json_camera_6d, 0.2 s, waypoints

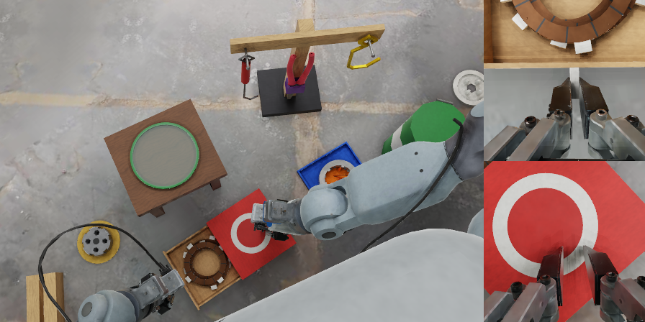R 52 154 1154, -36 19 91, 9 -97 24, 20. L -162 301 1141, 29 4 96, 55 81 -20, 7. Camera 1200, 0 -24 -97
{"right": {"position": [0.052, 0.154, 1.154], "rotation": [-0.930, -0.170, -0.327, 0.093, -0.967, 0.238], "gripper": 0.020}, "left": {"position": [-0.162, 0.301, 1.141], "rotation": [0.782, -0.587, -0.210, 0.552, 0.809, -0.202], "gripper": 0.007}}

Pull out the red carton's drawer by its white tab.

{"right": {"position": [0.057, 0.154, 1.157], "rotation": [-0.934, -0.168, -0.317, 0.094, -0.967, 0.235], "gripper": 0.020}, "left": {"position": [-0.171, 0.307, 1.140], "rotation": [0.782, -0.587, -0.208, 0.553, 0.808, -0.201], "gripper": 0.000}}
